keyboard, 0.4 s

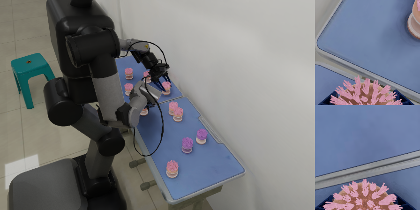R -85 961 1070, -12 82 56, 98 0 21, 50. L 52 924 1212, 54 71 -45, -65 1 -76, 50. Camera 997, 0 66 75, 100 0 0

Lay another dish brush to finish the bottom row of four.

R> d2 r26 x12 L> d5 f21 s76 e21 x13
